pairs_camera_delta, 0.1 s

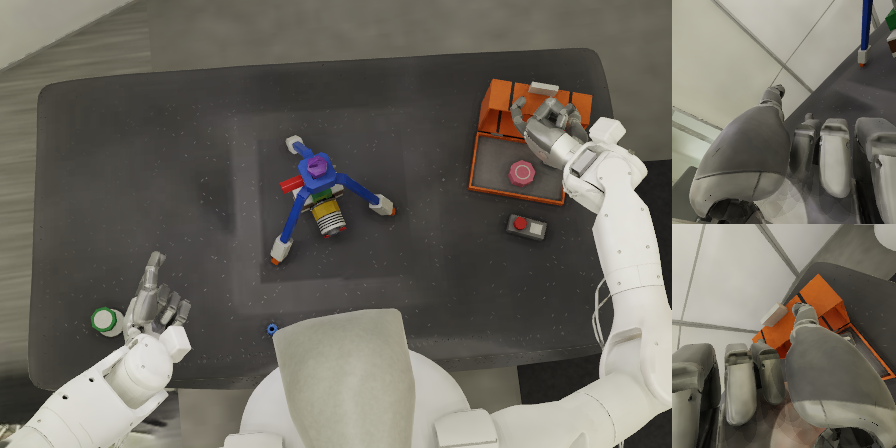R 390 -224 1460, 18 -84 51, 98 18 -5, 72, tips -57 -56 199, -55 -140 198, -23 -77 97, -4 -81 91, 15 -88 82. L -299 63 1366, 35 -93 12, -10 9 99, 59, tips -51 64 200, -49 134 199, -21 75 100, -1 76 94, 18 83 84. Camera 1538, 0 -24 -97

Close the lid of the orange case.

R: position x=-2 y=+1 z=+2 rotation rx=-0.3 ry=-0.2 rz=+0.0 grip=-1 thumb thumb_x=+0 thumb_y=+0 thumb_z=+0 index index_x=+0 index_y=+0 index_z=+0 | L: position x=-7 y=+8 z=+5 rotation rx=-2.0 ry=+4.5 rz=-3.3 grip=+3 thumb thumb_x=+0 thumb_y=+0 thumb_z=+0 index index_x=+0 index_y=+0 index_z=+0 middle middle_x=+0 middle_y=+0 middle_z=+0 ring ring_x=+0 ring_y=+0 ring_z=+0
